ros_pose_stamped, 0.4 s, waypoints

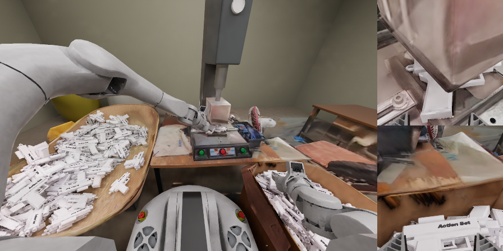R 252 -453 83, 71 -46 -54, -39 -89 24, 65. L 566 -116 163, 66 -41 -62, -53 -85 0, 55. Base. Camera -127 25 581, 87 -1 -49, -1 -100 1
right_pose: {position: {x: 0.2515, y: -0.4529, z: 0.0831}, orientation: {x: 0.869, y: -0.125, z: 0.436, w: 0.199}}
right_gripper: {position: 0.0646}
left_pose: {position: {x: 0.5661, y: -0.1160, z: 0.1628}, orientation: {x: 0.866, y: -0.249, z: 0.417, w: 0.119}}
left_gripper: {position: 0.0549}
base: {forward: 0.0000, left: 0.0000, turn_left: 0.000}

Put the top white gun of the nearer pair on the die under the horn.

right_pose: {position: {x: 0.2515, y: -0.4527, z: 0.0832}, orientation: {x: 0.869, y: -0.125, z: 0.436, w: 0.199}}
right_gripper: {position: 0.0655}
left_pose: {position: {x: 0.5593, y: -0.1084, z: 0.1688}, orientation: {x: 0.867, y: -0.248, z: 0.416, w: 0.119}}
left_gripper: {position: 0.0565}
base: {forward: -0.0001, left: -0.0001, turn_left: 0.000}
